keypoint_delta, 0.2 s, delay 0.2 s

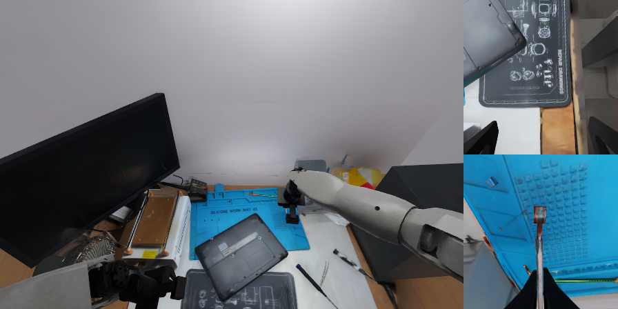R 237 806 512, 2 99 16, -99 0 10, 6. L -145 708 154, 50 87 0, -1 0 -100, 81. Base. Camera 875, 1 71 71, 100 -2 0

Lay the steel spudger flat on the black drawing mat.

R489498467495500500505500499 L500500500500500496500500505 B500500500
